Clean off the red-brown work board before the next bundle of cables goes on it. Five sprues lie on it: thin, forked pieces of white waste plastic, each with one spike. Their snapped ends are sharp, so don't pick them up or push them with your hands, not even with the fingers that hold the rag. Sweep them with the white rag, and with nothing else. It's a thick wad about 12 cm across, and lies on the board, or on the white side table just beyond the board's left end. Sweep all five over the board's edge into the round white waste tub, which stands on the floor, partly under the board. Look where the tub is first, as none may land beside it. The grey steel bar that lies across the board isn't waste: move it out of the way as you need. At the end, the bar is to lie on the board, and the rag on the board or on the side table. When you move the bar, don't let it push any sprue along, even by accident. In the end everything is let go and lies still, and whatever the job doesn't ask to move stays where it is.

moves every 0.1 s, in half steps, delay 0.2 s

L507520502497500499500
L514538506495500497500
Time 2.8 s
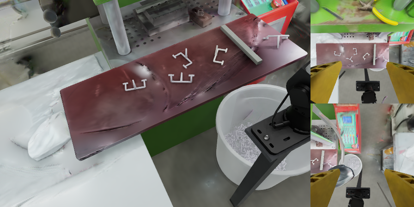C554 R636538417480588544590499544094 L528537370483589543591498540094

L528572508491500499488
L536590510491500499488
L545606505489498497485
L546614507487498498490
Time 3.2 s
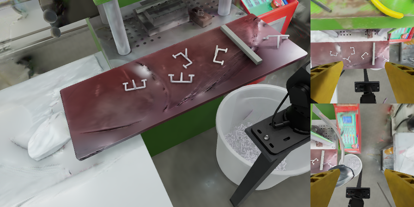C554 R636538417480588544590499544094 L531547373486591539592497538085

L548618506485496498487
L546620507485496498491
L544620507485494498486
L544624507484494497490
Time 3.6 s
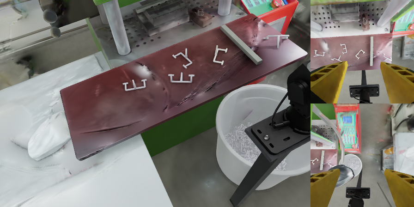C554 R636538417480588544590499544094 L540567375490594532593498536067

L542626506482494497488
L541622504482494497492
L532596503485494498492
L525574501487494500500
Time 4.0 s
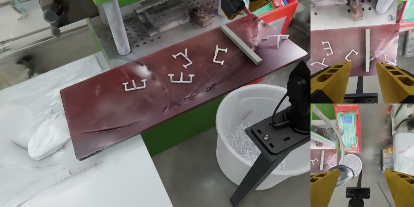C554 R636538417480588544590499544094 L548588378492597525594499535049

L510542499494494500500
L503520497
L499508496
L497506499
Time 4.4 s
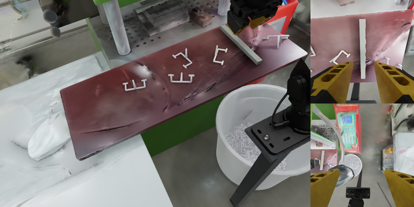C554 R636538417480588544590499544094 L552599379494598518593499537044

L497506499
L497506499
L499506498
L499504498
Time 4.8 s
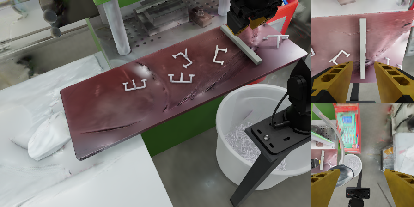C554 R636538417480588544590499544094 L552599379493598519593499538044

hold
hold
hold
hold
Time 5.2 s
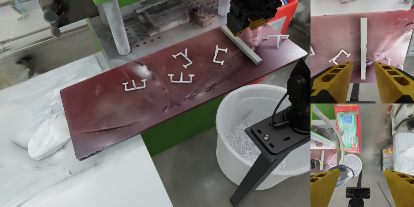C554 R636538417480588544590499544094 L552600379493598518593500538044

L500518500500500500495
L500536500500500500495
L500552494498500501495
L501554491
L502546493
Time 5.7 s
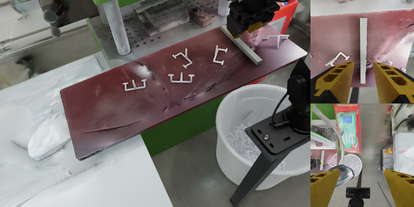C554 R636538417480588544590499544094 L552604379492598520593500538038

L503540495
L501522497
L501510497
L501506496
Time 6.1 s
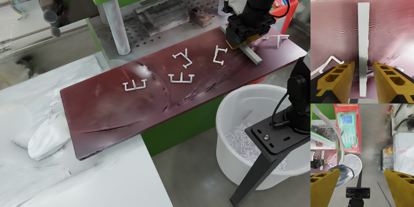C554 R636538417480588544590499544094 L552611379492598519593500538037

L501506496
L501506496
L501506496
L501506496
L501506496
L501502496497500499493
L501498496497500499493
L503494495497500499466
L503494495497500499469
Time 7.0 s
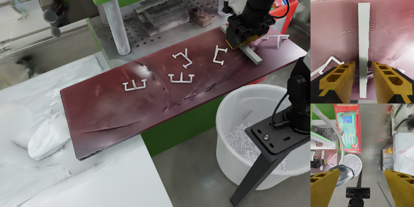C554 R636538417480588544590499544094 L552612379491598519593501538030

L501494496497500499486
L501494497499500498485
L501494497499500498485
L501470497
L501448496
L499414504502498499490
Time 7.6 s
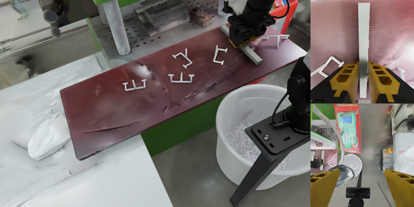C554 R636538417480588544590499544094 L552611379492598518593501538015

L496384520511496501490
L486382529520482502490
L480390529527466506490
L473422502523442506490
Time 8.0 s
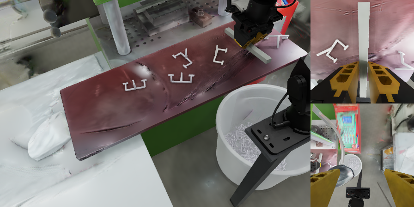C554 R636538417480588544590499544094 L553602373493599508592503539015

L466446477517422507490
L459458462515404508490
L454468447513394509490
L453476437511388507490
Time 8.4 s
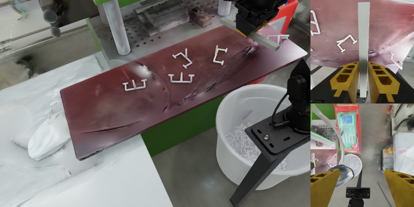C554 R636538417480588544590499544094 L551596371490599510579502561015

L453478435511386507490
L455480435509386510490
L455480436509386510490
L458482438509392510490
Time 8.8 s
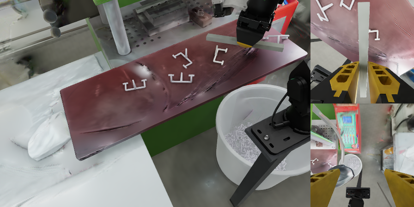C554 R636538417480588543590499544094 L545595360484599502537504593015

L460484439510396512490
L466500450507414510490
L471518459507430510490
L480544475505454509490
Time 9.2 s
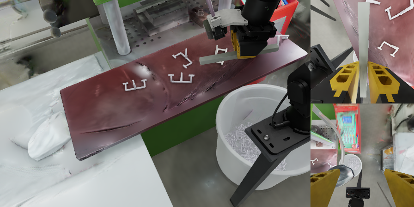C554 R636538417480588543590499544094 L538595348484598492479505598015

L484560488505472509490
L486556494504484507490
L489550491499490504490
L488534495499492504490
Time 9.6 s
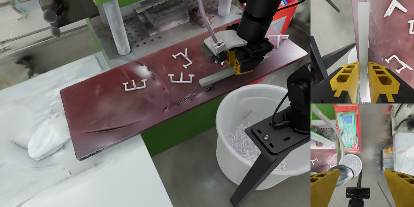C554 R636538417480588543590499544094 L537604345484598491462503593015

L487526498502494506490
L487512500502496506490
L487500500502496506490
L489496499
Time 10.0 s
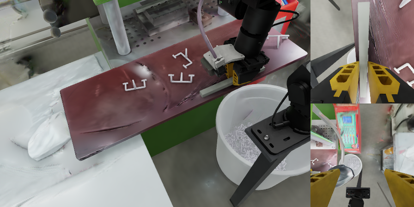C554 R636538417480588543590499544094 L537611344484598490460503592015

L490496501
L490496501
L490496501
L492496500
L494496500
L494496502
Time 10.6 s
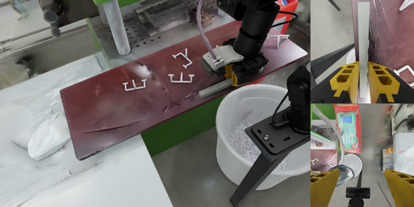C554 R636538417480588543590499544094 L536611344483598490459503591015

L494496502
L496496501
L496496501
L499496503
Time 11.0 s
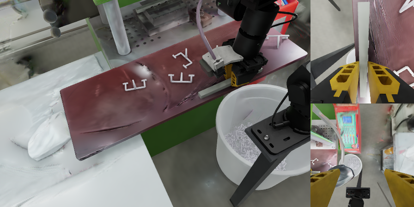C554 R636538417480588543590499544094 L536611344483598490459502591015

L499498503
L499498503
L499498503
hold
L501500502500500500525
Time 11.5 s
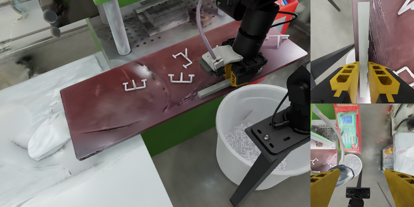C554 R636538417480588543590499544094 L536611344482598490459502591015

L501500502500500500525
L501500502500500500519
hold
hold
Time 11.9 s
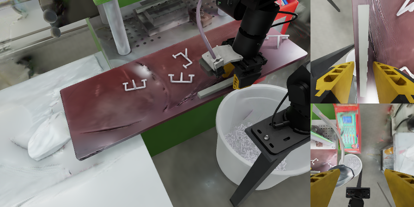C554 R636538417480588543590499544094 L535611344481598490459501591038

hold
L503480501
L503462501
L498428507
L494404514
L470406511506502505500
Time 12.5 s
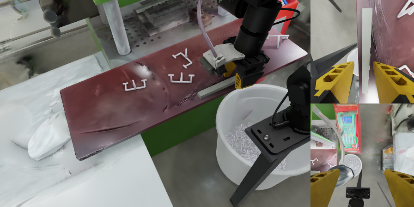C554 R636538417480588543590499544094 L536608343482598488458503591039

L447420506504502505500
L407450491498504507505
L375474482493508511505
L355492472486514510507
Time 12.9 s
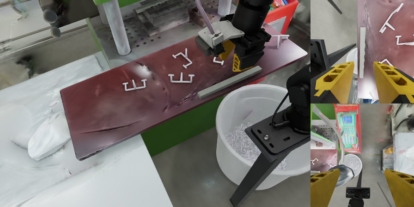C554 R636538417480588543590499544094 L528593343480598491454499589041

L344498471486518510505
L339496468485520511506
L339496468485520511500
L341498468485520511506
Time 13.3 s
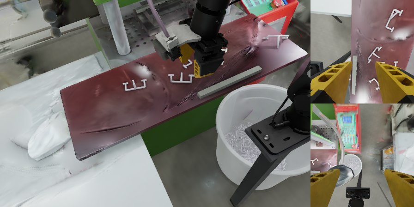C554 R636538417480588543590499544094 L506592339473596488452497588049

L342498469485518511500
L342500469484516509506
L340500470486514509500
L337502469486512510506
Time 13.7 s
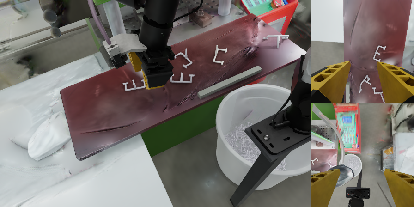C554 R636538417480588543590499544094 L479592335465592485455497589056

L337502467486512510500
L337504467486512510506
L337508467488510510500
L348522468490510509500
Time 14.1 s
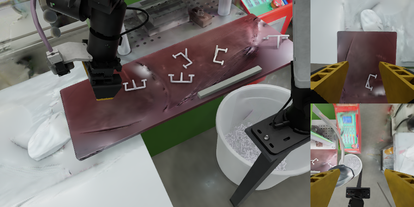C554 R636538417480588543590499544094 L449591330457588481458498591065

L358538469491508505500
L378558471492508500500
L393572472493508498500
L418574477494508494500
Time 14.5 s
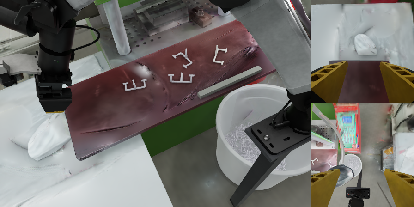C554 R636538417480588543590499544094 L426593326450584480459498591067

L433570479496506493500
L460548487498506494500
L481528493499506496500
L495516497501506496500
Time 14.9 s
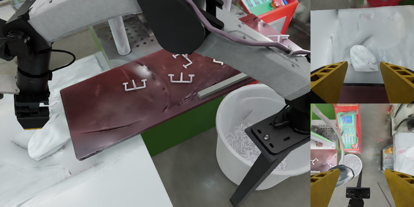C554 R636538417480588543590499544094 L412603322450584478459500591067

L496514499501506496500
L499520498501504496500
L499522498501504496500
L501522497500504494500
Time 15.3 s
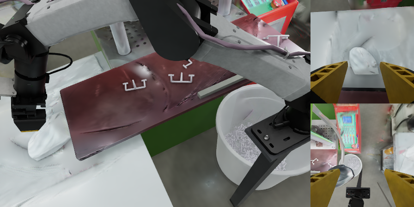C554 R636538417480588543590499544094 L411603322450584478460500592067

L500520500
L500510500
hold
L498494501
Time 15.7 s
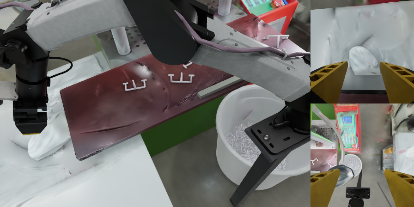C554 R636538417480588543590499544094 L411606322452585479462501592067

L498494501
L500496500
hold
hold
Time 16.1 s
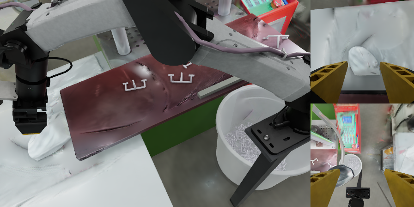C554 R636538417480588543590499544094 L410606322451585479462501592067

hold
L503522497501498497506
L505546496504498492506
L508570493505496488507
L508590493506496486500
L507586496507496487500
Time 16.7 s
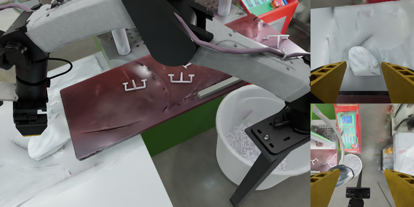C554 R636538417480588543590499544094 L410608322452586479462501592073

L504570499508496491500
L499552503507496496500
L497544503506496498500
L499538503
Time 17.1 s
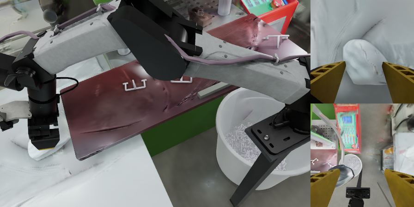C554 R636538417480588543590499544094 L412622320459589481462502592076

L504536501
L506536500503498495500
L506536500503498495500
L506534500503498495500
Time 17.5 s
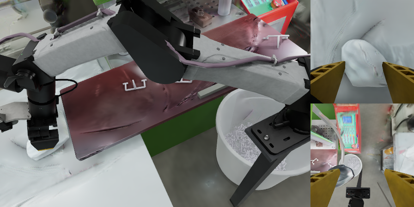C554 R636538417480588543590499544094 L411622321458589481461501592076

L511534501503498495500
L511534501502498493500
L513534500502498493500
L515532500500498494500
